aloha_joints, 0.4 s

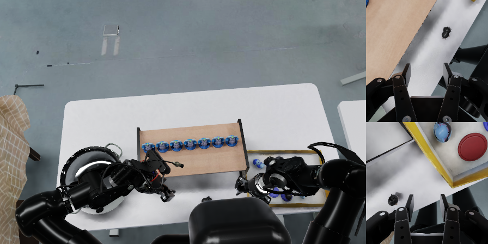R joints 100 -27 -50 99 24 9 -19, 280 -151 84, -5 29 -96, -57 -80 -21, 44. L joints -69 50 -12 -114 79 -53 8, 290 129 183, 11 -40 -91, -79 -59 16, 56. Camera 10 48 1278, 44 3 -90, 1 -100 -2
[-1.204, 0.879, -0.215, -1.990, 1.381, -0.934, 0.138, 0.64, 1.743, -0.469, -0.880, 1.720, 0.412, 0.165, -0.332, 0.50]

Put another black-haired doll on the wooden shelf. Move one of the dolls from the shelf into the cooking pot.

[-1.343, 0.609, -0.018, -1.966, 1.147, -0.853, 0.433, 0.62, 1.712, -0.531, -0.954, 1.536, 0.081, 0.504, -0.277, 0.56]
